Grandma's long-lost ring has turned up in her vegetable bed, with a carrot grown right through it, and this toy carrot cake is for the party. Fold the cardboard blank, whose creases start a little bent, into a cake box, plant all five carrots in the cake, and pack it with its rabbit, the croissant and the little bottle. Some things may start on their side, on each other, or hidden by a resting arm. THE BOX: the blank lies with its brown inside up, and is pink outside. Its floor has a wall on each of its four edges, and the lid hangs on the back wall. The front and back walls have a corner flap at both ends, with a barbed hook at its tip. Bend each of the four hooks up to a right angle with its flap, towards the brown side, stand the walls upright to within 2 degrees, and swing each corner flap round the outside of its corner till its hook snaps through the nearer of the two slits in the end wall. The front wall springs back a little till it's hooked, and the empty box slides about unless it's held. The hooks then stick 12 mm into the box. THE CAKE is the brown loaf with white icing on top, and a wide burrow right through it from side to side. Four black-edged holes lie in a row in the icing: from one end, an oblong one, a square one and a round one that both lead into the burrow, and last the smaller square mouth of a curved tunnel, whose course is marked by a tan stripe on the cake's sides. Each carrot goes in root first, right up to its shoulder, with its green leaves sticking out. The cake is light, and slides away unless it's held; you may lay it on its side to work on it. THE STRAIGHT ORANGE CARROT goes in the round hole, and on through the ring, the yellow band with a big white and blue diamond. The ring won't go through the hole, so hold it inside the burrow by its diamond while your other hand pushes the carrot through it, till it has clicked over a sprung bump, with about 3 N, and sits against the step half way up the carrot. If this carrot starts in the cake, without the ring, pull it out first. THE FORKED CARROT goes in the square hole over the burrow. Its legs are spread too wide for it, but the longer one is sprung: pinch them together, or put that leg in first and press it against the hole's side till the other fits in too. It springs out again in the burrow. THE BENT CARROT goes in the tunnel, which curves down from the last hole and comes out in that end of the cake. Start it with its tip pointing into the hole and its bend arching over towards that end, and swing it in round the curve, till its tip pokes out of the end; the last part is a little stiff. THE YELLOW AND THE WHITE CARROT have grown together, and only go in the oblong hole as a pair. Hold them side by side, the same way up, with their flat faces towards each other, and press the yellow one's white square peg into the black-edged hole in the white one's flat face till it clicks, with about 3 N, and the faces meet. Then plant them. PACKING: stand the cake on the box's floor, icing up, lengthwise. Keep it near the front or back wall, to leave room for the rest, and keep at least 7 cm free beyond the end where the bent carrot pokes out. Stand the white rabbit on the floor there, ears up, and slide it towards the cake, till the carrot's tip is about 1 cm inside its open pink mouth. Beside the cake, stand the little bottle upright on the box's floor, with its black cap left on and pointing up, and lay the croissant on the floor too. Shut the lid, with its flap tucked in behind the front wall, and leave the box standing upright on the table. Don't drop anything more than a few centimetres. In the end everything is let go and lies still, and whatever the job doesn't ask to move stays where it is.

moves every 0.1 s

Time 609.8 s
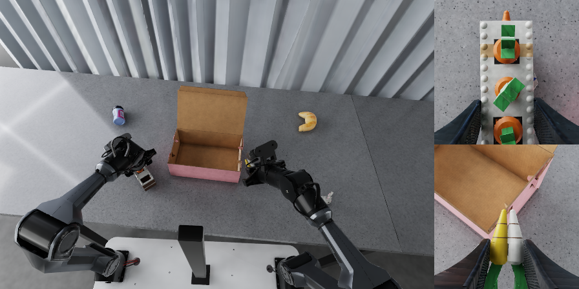C556 R536672345467574558587500549029 L436691353478593529578499562046

L498502501
L498502501
L498502501
L498502501
L498502501
L498502500
L499502500
L500502500
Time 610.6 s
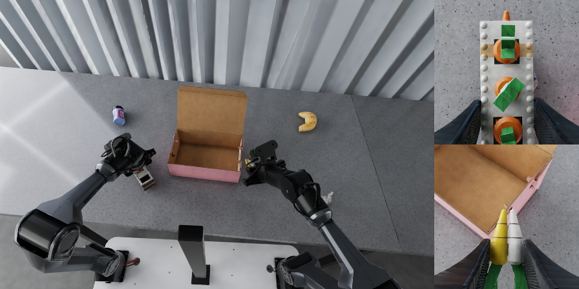C556 R536671345467574559587500549029 L435691353477593529578500562046

L500502500
L500502500
L500502500
L500504500
L500507500
L500511500499501501490
L500516499
L500515499
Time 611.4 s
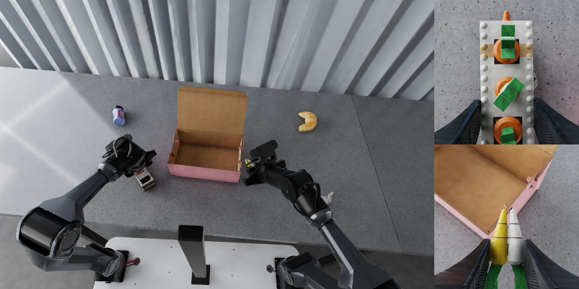C556 R536671345467574559587500549029 L435694353476593529579501562046

L501512499
L501507500
L501506500
L500507499
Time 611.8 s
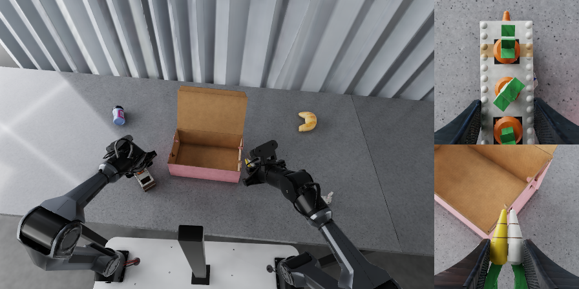C556 R536671345467574559587500549029 L435695354476593530579500561046

L500507498
L500506498
L500507498
L500507498
L500506498
L500507498
L500507498
L500507498
L500507498
L500507498
L500506499
L500505498
L500505498
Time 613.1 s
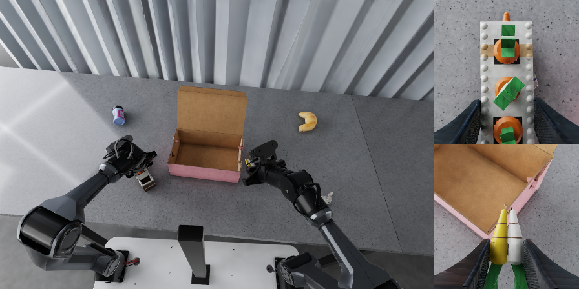C556 R536671345467574559587500549029 L435695354476592530579500561046

L500505498
R500488500 L500505498498500500521
R500477500500499499500 L500505498498500500521
R493476505504490490500 L500504498498500500517
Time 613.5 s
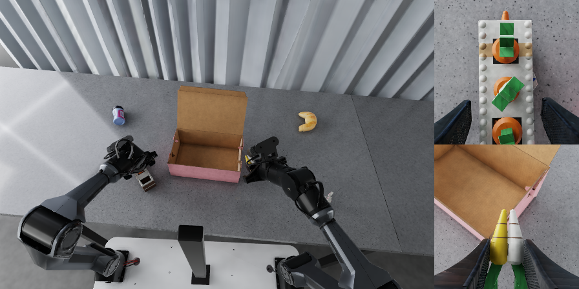C556 R535665346466572560587499550029 L436696354477592530579500561064

R487482509508482480500 L500502498
R479493514512474472500 L499490497500500499500
R474500517514469467500 L499479497501501499500
R470501517515467466500 L499465497502501498500
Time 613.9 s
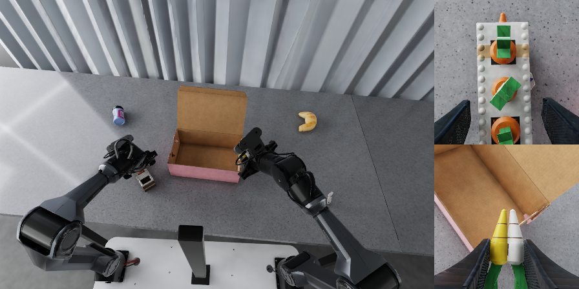C556 R527661352469573561560466572029 L436692355478592532580498559065

R467498517517466466500 L499454497504501497500
R465497516518466466500 L498449500506503497507
R463496515519467466500 L498448504508504496507
R461496513520467467500 L494457528506507498500
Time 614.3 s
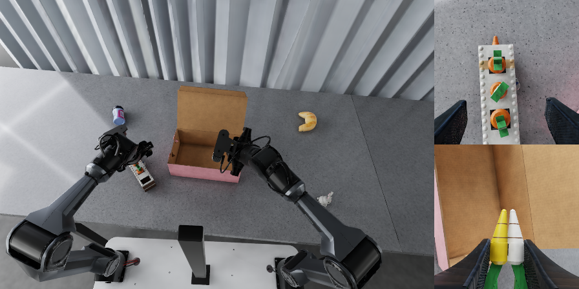C556 R515660356471573562519441578029 L436678356481590539582492557071

R459495511520467468500 L490466549504508500500
R457495508521466468500 L483477564502510502500
R455495505522466468500 L479487569500510503500
R453496502523466469500 L472493568501510503500
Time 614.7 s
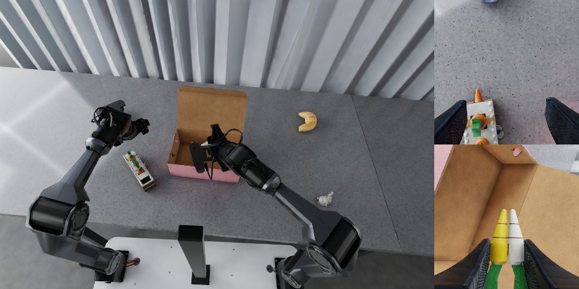C556 R499660359470570564468429563029 L430673377483589542587494549071

R452496500524466469500 L468495566502510503500
R451495496525466470500 L463499562504509503500
R450495493526467470500 L461500559505509503500
R449495489527467471500 L458503555507509503500
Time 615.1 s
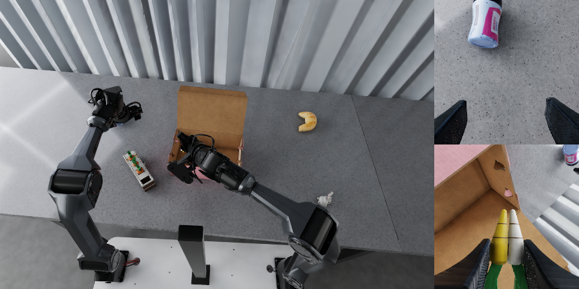C556 R481662357465566567428436526029 L417680398482589541591500541071

R449495487528467471500 L455502553508509503500
R449495483529467472500 L459498544509507503500
R448495480530467472500 L465493536510506503500
R449495475531468473500 L479484523510504501500
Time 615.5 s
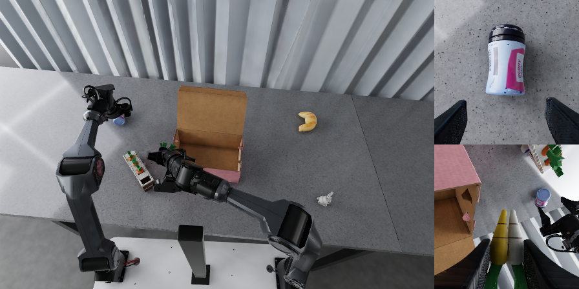C556 R461666352457560567411459480029 L403690411480589542594504535071

R450495472532468474500 L492475515510503500500
R459492473529472478500 L500469510510502499500
R467490476526477482500 L502466508510502498500
R481496485520485488500 L502466507510501498500
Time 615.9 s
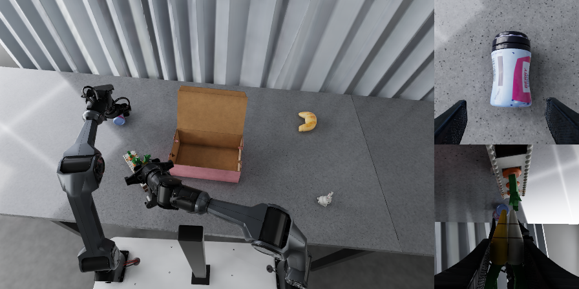C556 R445671343449555566417488446029 L401691412481588542594505533071

R491503491516490492500 L502467507509501498500
R499504497512495495500 L502467506509501498500
R505503500509498497500 L502468505509501498500
R507494502507500498500 L502468504509501498500
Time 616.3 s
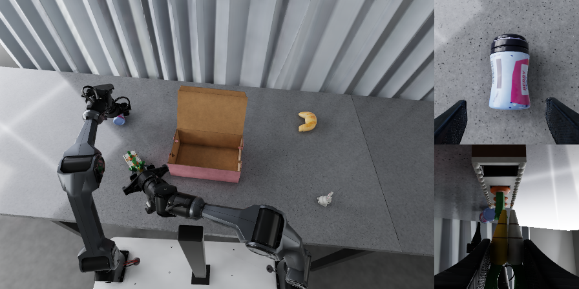C556 R442678341446553565421495439029 L401691413481588543594504533071

R508487502506501498500 L502468504509501498500
R509483502506501498500 L502468504509501498500
R510482503507501498500 L502468504509501498500
R510482502507501498500 L502468504509500498500
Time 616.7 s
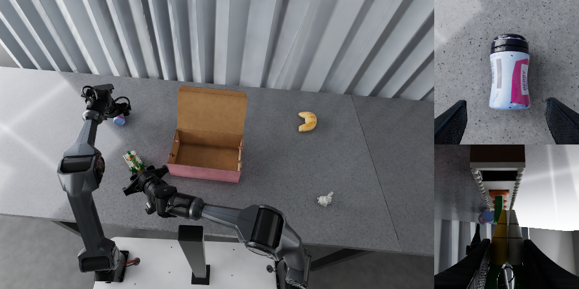C556 R442679341446553565421495439029 L401691413481588543594504533071

R509482502506501499500 L502469504509500498500
R510482502506501499500 L502471504508500499500
R510482503506502498500 L502473503507500499500
R510482503506502498500 L502473503507500499500
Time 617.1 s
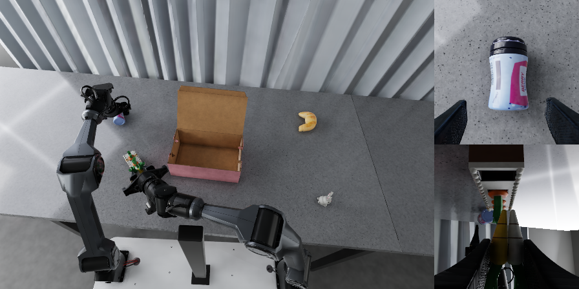C556 R442679341445553565422495438029 L402690413482588544594503533071

R510482503507502498500 L502473503507500499500
R510482503506502498500 L502473503507500499500
R510482503506502498500 L502473503507500499500
R511481503506502498500 L501477503506500499500
R511481503506502498500 L501485502504500499500
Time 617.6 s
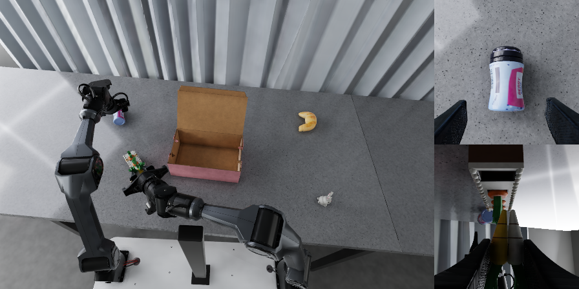C556 R442679341445553565422495438029 L402685414482586548594501533071

R511481504506502498500 L500493501
R511481504507502498500 L500498501
R511481504507502498500
R511481504506502499500
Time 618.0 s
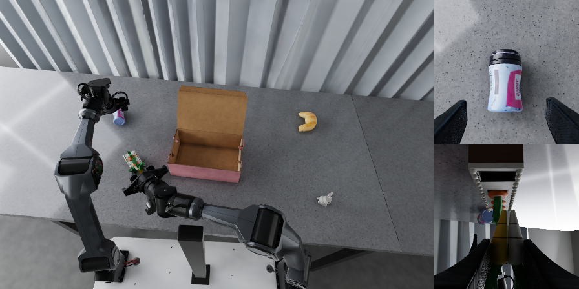C556 R442679341445553565422495438029 L402684414482585549594501533071

R511481503506502499500
R511481504506502498500
R511482504507502498500
R510481503507502498500
R511481503506502498500
R511482503506502498500
R511482504506502499500
R511482504506502499500
R511482503506502498500
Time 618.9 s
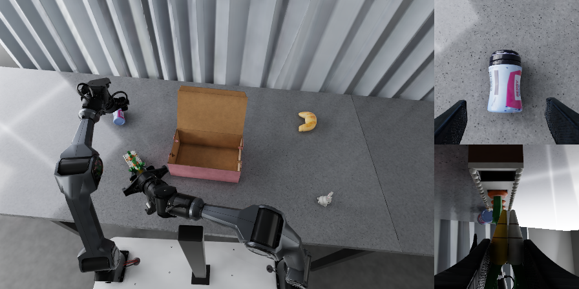C556 R442679341445553565422495438029 L402684414482585549594500533071

R511481503506502498500
R511481504506502498500
R511482503507502498500
R511481503507502498500
R511482504506502498500
R511482504506502498500
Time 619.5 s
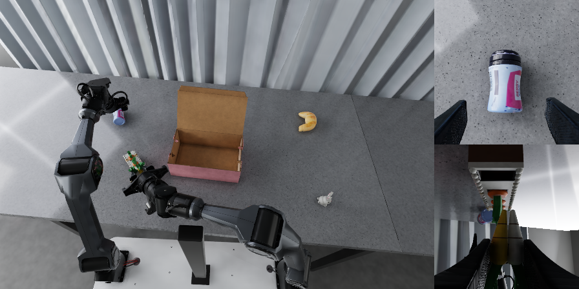C556 R442679341445553565422495438029 L402684414482585549594500533071

R511482504506502498500
R511482504506502498500
R513477504508503498500
R516472505509503498500
R518468506510504497500
R520465507511504497500
R519466506511503498500
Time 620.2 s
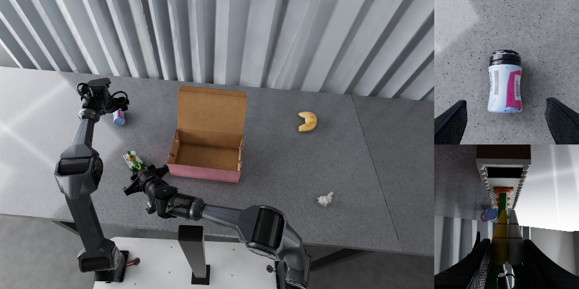C556 R443677341447552567421498439029 L402684414482585549594500533071

R516468505510503498500
R514474504508503499500
R513478503507503499500
R509485502504502499500
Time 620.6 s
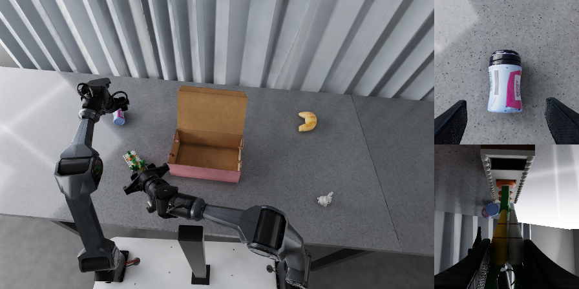C556 R443676342447551567421498439029 L402684414482585549594500533071

R505492501502501500500
R505492501
R506490502503501499500
R509487503504501499500
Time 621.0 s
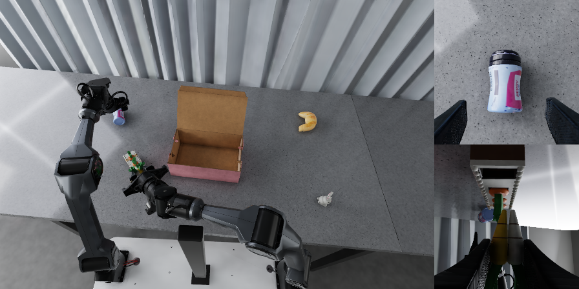C556 R442678341446553565422496438029 L402684414482585549594500533071

R510484504505502499500
R510483505506502499500
R511483505506502498500
R511483505506502498500
R511483505506502498500
R511483505506502498500
R511483505506502498500
R511483505506502498500
R511483505506502498500
R511483505506502498500
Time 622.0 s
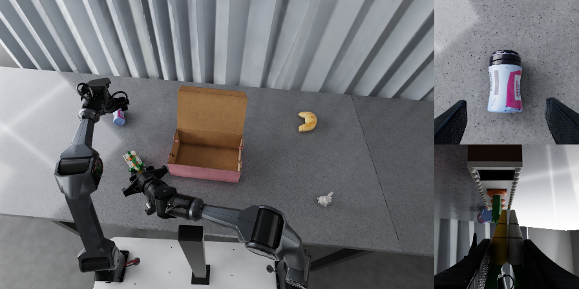C556 R442678341446553566421496438029 L402684414482585549594500533071

R510484505506502499500
R508486503504502499500
R505491502
R504495500
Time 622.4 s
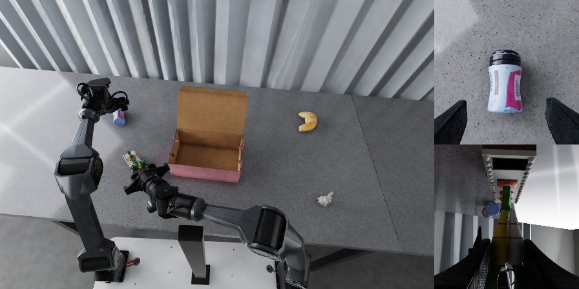C556 R444676342447551568421499439029 L402684414482585549594500533071

R503495500
R502495500
R502494500
R502495500
R502495500
R502494500
R502494500
R502495500
R502494500
R502494500
R502494500
R502494500
R502495500
R502495499
R501496499
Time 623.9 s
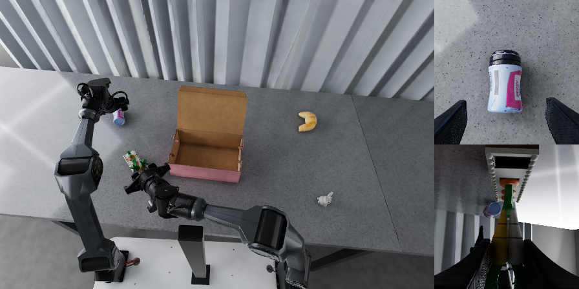C556 R444675342448551568420499439029 L402684414482585549594500533071

R500497499
R500498499
R500498499
R500498499
R500498499
R500498499
R500498499
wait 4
R500502500
R500505500
R499513500
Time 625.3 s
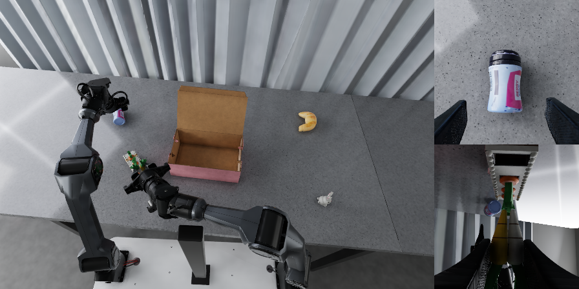C556 R444675342448550569420499440029 L402684414482585549594500533071

R499522500
R498527499
R497531499
R498528499
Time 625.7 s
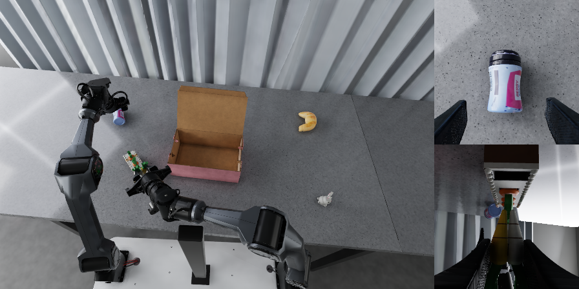C556 R444679342447549569420498440029 L402684414482585549594500533071

R499523499
R500516500
R500512500
R501512501500500497500
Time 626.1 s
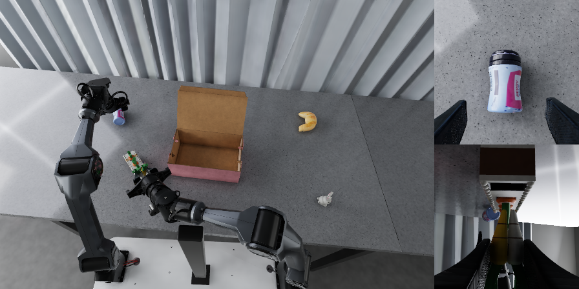C556 R444681341446549569421498439029 L402684414482585549594500533071

R501512501500500497500
R501512501500500497500
R501512501500500497500
R501512501500500497500
R501512501500500497500
R502510501
R501506500
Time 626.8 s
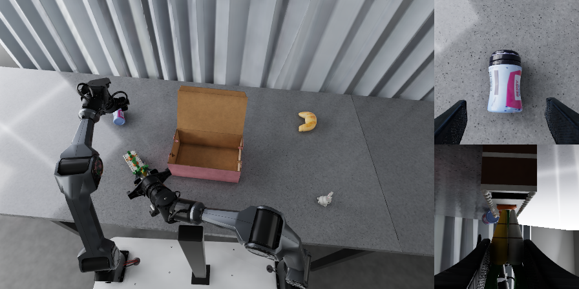C556 R444683341447550568421500439029 L402684414482585549594500533071

R501504500
R501503501
R501503501
R501503501
R501503501
R501503501
R501503501
R501503501
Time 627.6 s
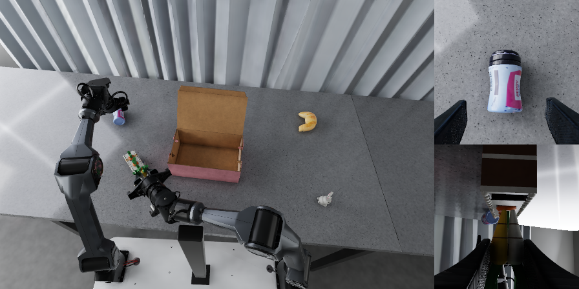C556 R444684341447550568421500439029 L402684414482585549594500533071

R501502501
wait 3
R501502500
R502504500499501500500
R502509500
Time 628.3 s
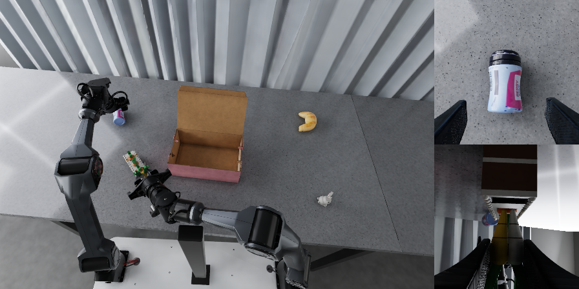C556 R444685341447550568421500439029 L402684414482585549594500533071

R502511500498501500500
R501513500
R501514500498500500500
R501513500
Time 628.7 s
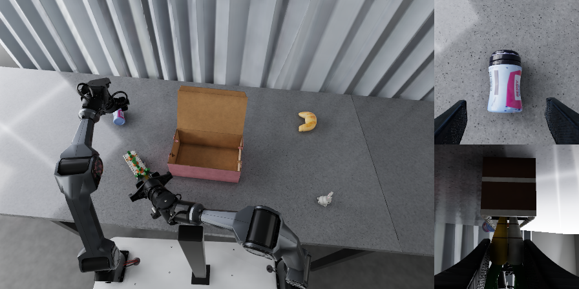C556 R444690340447552567421498439029 L402684414482585549594500533071

R501512501
R501509502
R501507503
R502504503
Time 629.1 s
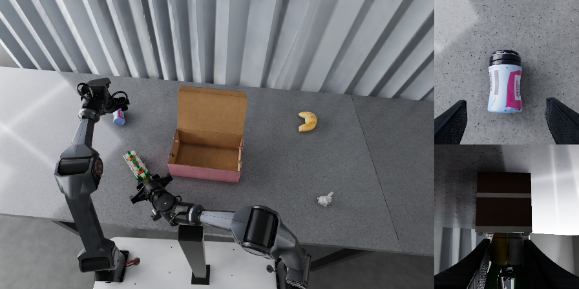C556 R444692340446552566421497438029 L402684414482585549594500533071

R502502503
R502501503
R503501503
R503501503
R503501503
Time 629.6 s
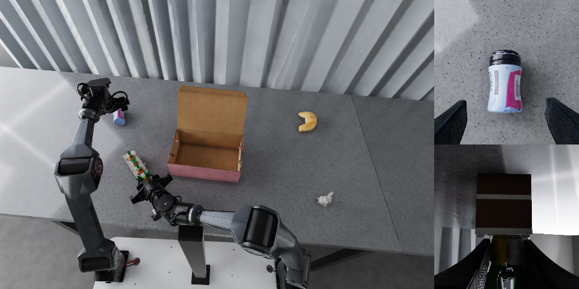C556 R444692340446552566421498438029 L402684414482585549594500533071

R502501503
R503501503
R503501503
R503501503
R503501503
R503501503
R502500502
R502500502
R502500502
R502500502
R502500502
R502500502
R502500502
R502500502
R502500502
R502500502
R502500502
R502500502
R502500502
R502500502
R502500502
R502500502
R502500502
R502500502
R502500502
R503500502
R503500503
R503500503
R503500503
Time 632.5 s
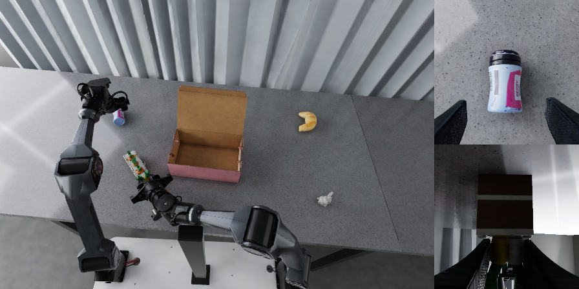C556 R444692340446552566421497439029 L402684414482585549594500533071

R503500503500501500514
R503500503
R503501502500501500494
R502500502501501500488
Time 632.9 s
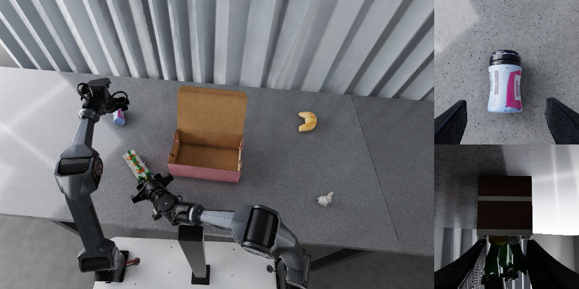C556 R444692341447552567421498439033 L402684414482585549594500533071

R502500501500501500493
hold
hold
hold
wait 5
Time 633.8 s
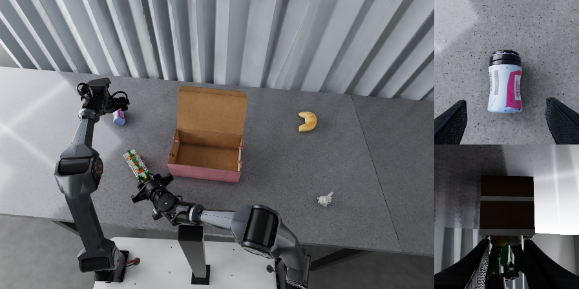C556 R444692341447552567421497439030 L402684414482585549594500533071

R501500501500500500504
hold
hold
hold
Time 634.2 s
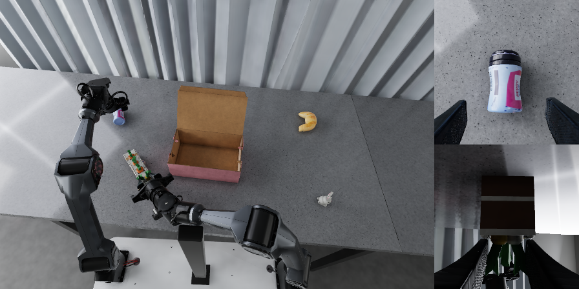C556 R445692341447552567421497439033 L402684414482585549594500533071

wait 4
R499499500
R499498500
R500497500
R499496499
R499496499
R499496499
